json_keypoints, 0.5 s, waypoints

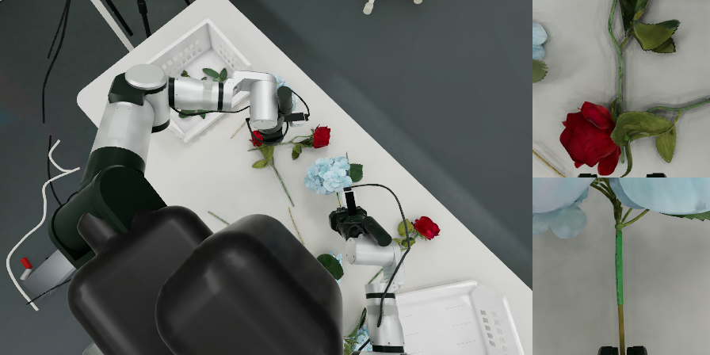R 379 -105 87, 27 41 -87, 84 -55 0, 3. L 384 234 157, 9 -7 -99, -55 -83 1, 24. Camera 153 20 1056, 13 13 -98, 72 -69 0
{"right": {"points": [345.7, -155.0, 191.0, 369.0, -99.1, 86.8, 388.1, -111.6, 86.8]}, "left": {"points": [374.0, 242.3, 276.3, 372.0, 215.6, 157.2, 396.5, 252.4, 156.8]}}

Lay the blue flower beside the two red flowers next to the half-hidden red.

{"right": {"points": [342.0, -164.9, 301.1, 370.6, -112.1, 196.7, 386.3, -124.5, 196.7]}, "left": {"points": [373.8, 242.2, 276.3, 372.1, 215.8, 157.2, 396.3, 252.3, 156.8]}}
